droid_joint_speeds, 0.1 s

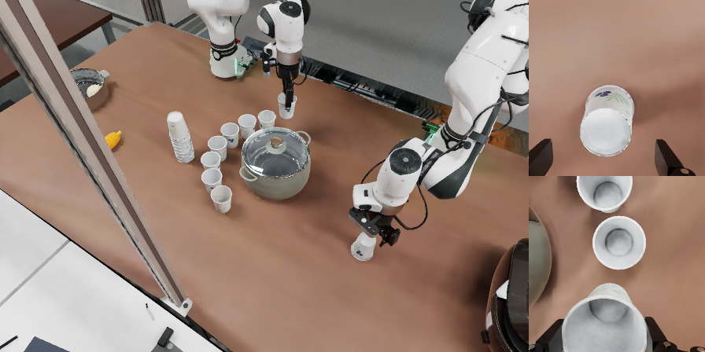R joints 26 -3 39 -136 3 135 117, 200 -76 179, 0 0 -100, -80 -60 0, 72. L joints -10 13 -3 -128 1 141 6, 531 412 112, -1 0 -100, -33 -94 0, 89. Camera 1142 422 1090, -51 -33 -80, -53 85 -1

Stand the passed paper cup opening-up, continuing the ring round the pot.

[0.00, 0.00, 0.00, 0.00, 0.00, 0.00, 0.00, 0.64, 0.00, 0.00, 0.00, 0.00, 0.00, 0.00, 0.00, 0.00]
